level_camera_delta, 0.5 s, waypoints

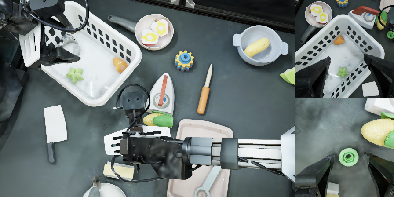R -23 701 111, -2 97 25, 99 -1 12, 49. L -161 513 288, 61 78 12, 19 0 -98, 60. Camera 719, 0 95 31, 100 0 0

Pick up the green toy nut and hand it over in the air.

R500497500500499500471 L500500500500500500501
